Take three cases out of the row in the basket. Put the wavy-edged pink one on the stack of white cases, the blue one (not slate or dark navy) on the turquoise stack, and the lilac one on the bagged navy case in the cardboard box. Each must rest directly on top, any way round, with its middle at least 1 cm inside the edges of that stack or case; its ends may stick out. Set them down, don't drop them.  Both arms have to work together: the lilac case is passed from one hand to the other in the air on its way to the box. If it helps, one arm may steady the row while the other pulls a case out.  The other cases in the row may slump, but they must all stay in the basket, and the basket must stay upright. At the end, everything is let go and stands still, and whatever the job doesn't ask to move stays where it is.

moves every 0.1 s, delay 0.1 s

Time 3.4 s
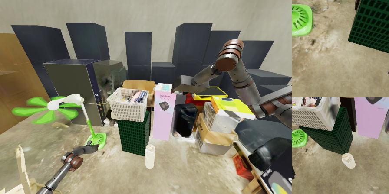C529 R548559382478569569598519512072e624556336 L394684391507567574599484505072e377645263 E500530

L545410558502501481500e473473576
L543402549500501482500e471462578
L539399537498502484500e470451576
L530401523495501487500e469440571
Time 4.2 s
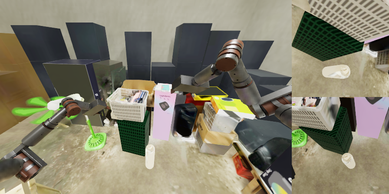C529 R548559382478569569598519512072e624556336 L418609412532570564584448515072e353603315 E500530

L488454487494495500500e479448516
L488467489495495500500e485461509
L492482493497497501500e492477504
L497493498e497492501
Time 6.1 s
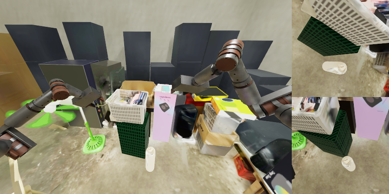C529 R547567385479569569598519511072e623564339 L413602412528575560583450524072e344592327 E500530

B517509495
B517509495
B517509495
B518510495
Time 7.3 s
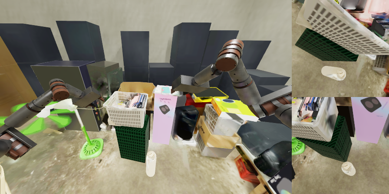C529 R548567382478569569597519512072e625564337 L414602406527575561583450525072e346592320 E500530

B517509495
B517510495
B517510495
B517510495
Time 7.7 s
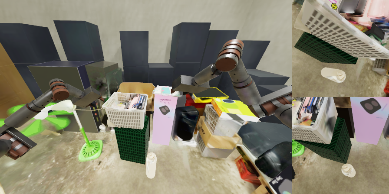C529 R550566382479569569598519512072e626563336 L416601407527575560583450525072e347591322 E500530

B518509495
B518509495
B518509495
B517509495
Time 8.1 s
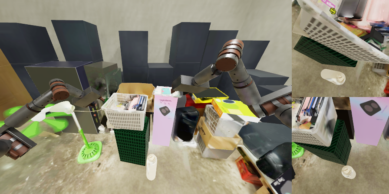C529 R548566383479569569598519511072e623563337 L414602409528575560583450524072e344591325 E500530

B517509495
B517509495
B517509495
B517510495
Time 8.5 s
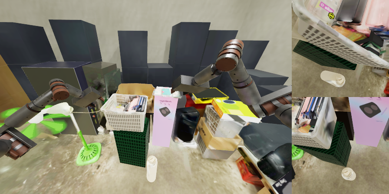C529 R547565383479569569598519511072e623562337 L413600409528575560583450524072e344589324 E500530

B517510495
B517510495
B517509495
B517509495
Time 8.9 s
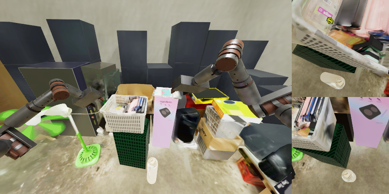C529 R549560383478569569598519512072e626557338 L415595408527575560583450525072e346585323 E500530

B517509495
B517509495
B518509495
B518509495
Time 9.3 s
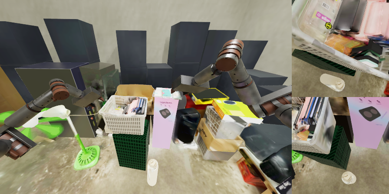C529 R548565382479569569598519512072e624562336 L414600407527575560583450525072e345589322 E500530

B517509495
B517510495
B517510495
B517510496
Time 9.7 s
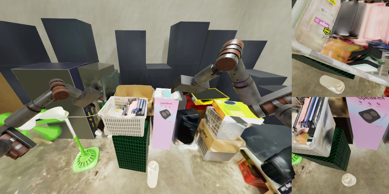C529 R543562386478569569597519512072e619559341 L408597410527575561583450525072e340587325 E500530

B517509495
B517509495
B517509495
B517509495
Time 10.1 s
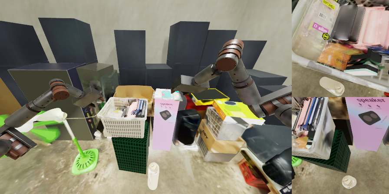C529 R546563383479569569598519511072e622560337 L412598409528575560583450524072e343588324 E500530

B517509495
B517510495
B517510495
B518510495
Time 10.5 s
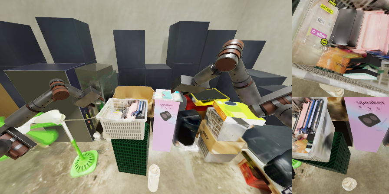C529 R545567385478569569598519512072e622564339 L411602409527575560583450525072e343592324 E500530

B518509495
B518509495
B517509495
B517509495
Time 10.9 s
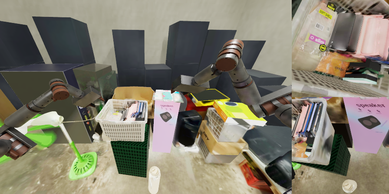C529 R547565383478569569597519512072e623562338 L412600408527575560583450525072e344589322 E500530

B517510495
B517510495
B517510495
B517509495
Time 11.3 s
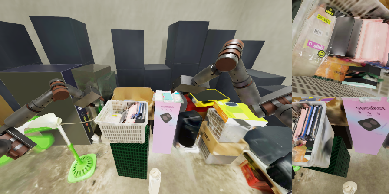C529 R547565383479569569598519511072e622562337 L412600409528575560583450524072e343590325 E500530

B517509495
B517509495
B517509495
B517509496
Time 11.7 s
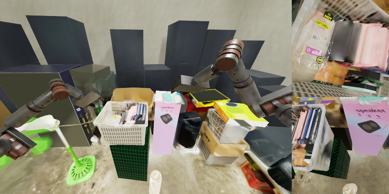C529 R547565383478569569598519512072e623562338 L412601408527575560583450525072e344590323 E500530

B517510495
B517510495
B517510495
B517509495
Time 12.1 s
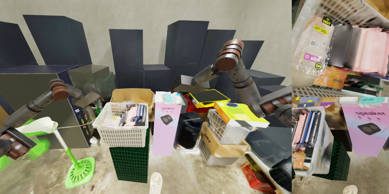C529 R545563384478569569598519512072e621560339 L411599409527575560583450525072e342588324 E500530

B517509495
B517509495
B517509495
B518510495
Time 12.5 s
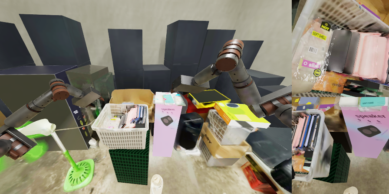C529 R549567382479569569598519511072e625564336 L415602408528575560583450524072e346592323 E500530

B518510495
B518510495
B517510495
B517509495
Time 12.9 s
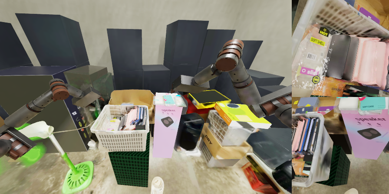C528 R550566384478569569598519512072e627563339 L416601409527575560583450525072e348590324 E500530

B517509495
B517509496
B517509495
B517509495
